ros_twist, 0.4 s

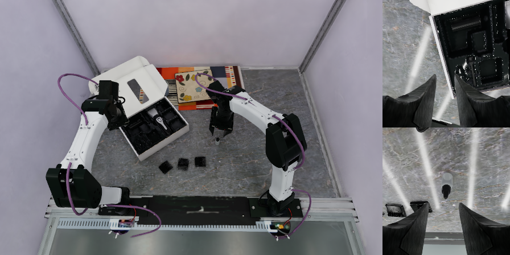R 297 -88 87, 12 7 -99, -14 -99 -9, 44. L 295 320 163, 45 19 -87, 39 -92 -1, 25. Camera -165 -4 944, 49 4 -87, 1 -100 -3

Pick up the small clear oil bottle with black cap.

right_twist: {linear: {x: 0.000, y: 0.000, z: 0.000}, angular: {x: 0.00, y: 0.00, z: 0.00}}
right_gripper: {position: 0.043}
left_twist: {linear: {x: 0.000, y: 0.000, z: 0.000}, angular: {x: 0.00, y: 0.00, z: 0.00}}
left_gripper: {position: 0.025}
